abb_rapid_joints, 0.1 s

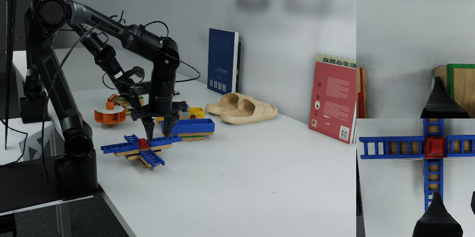R joints -16 76 -43 20 67 -112, 203 -288 100, 6 28 -96, 100 -4 5, 40. L joints -20 94 -41 38 15 -53, 341 208 33, 50 -3 -86, -6 -100 -1, 31. Camera -200 -1169 451, 44 84 -30, 89 -46 1
T_ROB_R: MoveAbsJ [-15.7,76.0,-43.5,20.5,66.9,-111.9], vmax, fine, tool0;
T_ROB_R: g_MoveTo 39.8;
T_ROB_L: MoveAbsJ [-20.4,93.6,-41.2,37.6,14.6,-52.6], vmax, fine, tool0;
T_ROB_L: g_MoveTo 30.7;

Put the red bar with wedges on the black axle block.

T_ROB_R: MoveAbsJ [-16.0,75.2,-44.0,19.6,67.4,-111.5], vmax, fine, tool0;
T_ROB_R: g_MoveTo 39.2;
T_ROB_L: g_MoveTo 0.0;
